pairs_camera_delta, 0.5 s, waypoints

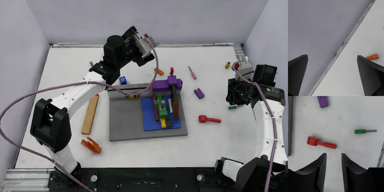R 358 6 876, -14 -14 98, 98 -17 11, 26. L -4 -218 881, 65 -59 48, 57 80 21, 88. Camera 954, 0 -52 -86

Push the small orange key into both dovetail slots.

R: position x=+0 y=+0 z=+0 rotation rx=+0.0 ry=+0.0 rz=+0.0 grip=+1 | L: position x=-7 y=-32 z=+79 rotation rx=-6.5 ry=-6.6 rz=-2.0 grip=+1
